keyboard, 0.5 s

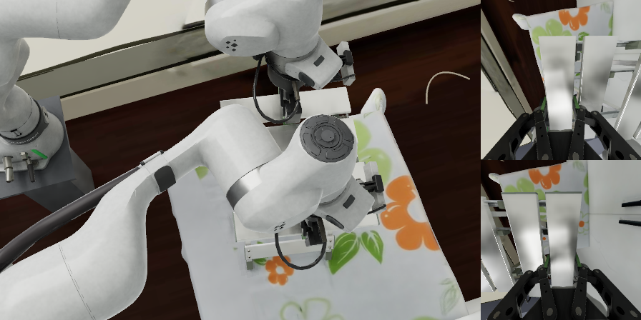R 115 1012 201, 2 100 -10, 14 -10 -98, 56. L 90 1052 431, 4 99 -16, 11 -17 -98, 56. Camera 1439, 0 96 29, 100 0 0

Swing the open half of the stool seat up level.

R> d4 f26 s26 i3 x40 L> d5 f17 s41 i2 x40
